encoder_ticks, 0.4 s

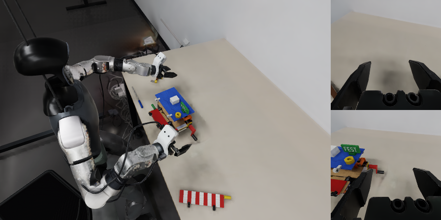R joints 0 -46 -18 -32 56 49 -1, 331 -216 163, 93 22 -29, 23 -97 2, 67. L joints -60 50 -61 26 -94 9 25, 479 184 122, 91 0 -41, 6 -99 14, 64. Camera 117 -545 792, 26 58 -77, 92 -40 0
2046,1519,1840,1686,2689,2610,2042,67,1366,2619,1354,2349,978,2154,2327,64

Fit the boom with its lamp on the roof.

2046,1519,1840,1686,2689,2610,2042,68,1426,2540,1358,2391,987,2047,2540,64
